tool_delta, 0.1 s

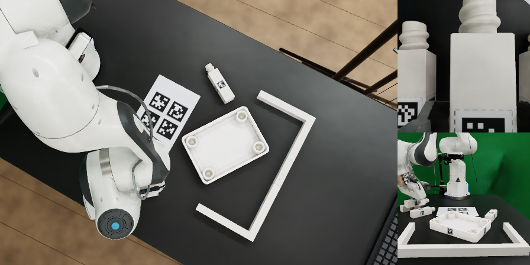R -188 996 47, -11 93 35, 97 3 23, 31. Camera 1058, 1 98 18, 100 -1 0

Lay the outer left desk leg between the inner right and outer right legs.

R486501531498502499496
